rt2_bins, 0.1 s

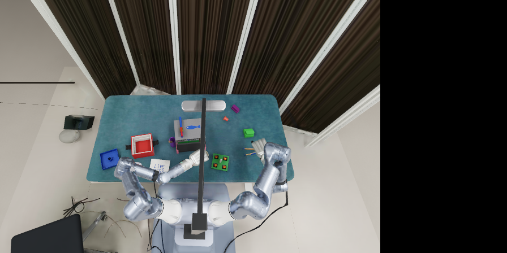R 363 -386 166, 8 5 -100, 93 35 9, 97, tips -29 71 129, -37 156 134, -34 78 77, -48 82 65, -65 81 58. L 315 -36 117, 16 -10 -98, 45 -88 17, 38, tips -5 96 120, 12 124 147, 13 81 72, 32 79 72, 49 80 66. Camera -114 24 1347, 48 1 -88, 2 -100 0

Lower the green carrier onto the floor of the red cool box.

0 128 131 127 129 128 129 3 128 128 128 128 128 128 128 128 128 128 128 128 128 128 128 131 110 124 132 133 119 158 128 128 128 128 128 128 128 128 128 128 128 128 128 128 128
